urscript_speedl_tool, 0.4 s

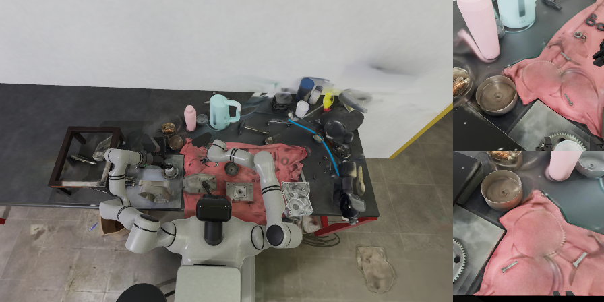R -87 1201 588, -20 93 30, 86 1 52, 10. L -287 1153 552, 43 84 33, 62 -1 -78, 53. Camera 1264, 1 88 47, 100 -2 0

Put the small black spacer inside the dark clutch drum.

speedl(in_tool([-0.077, 0.095, -0.037, -0.30, 0.00, 0.78]), a=5) # right
rq_move(255) # right
speedl(in_tool([0.132, -0.007, 0.079, 0.00, -0.17, 0.01]), a=5) # left
rq_move(46) # left
